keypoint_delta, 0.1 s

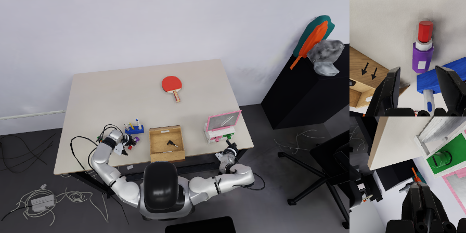R 325 964 427, 46 50 74, -60 -44 67, 0. L -261 989 455, 22 94 25, -85 6 53, 43. Camera 1051, -1 84 54, 100 1 0

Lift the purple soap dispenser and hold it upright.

R500500500 L500500500481500502488508496
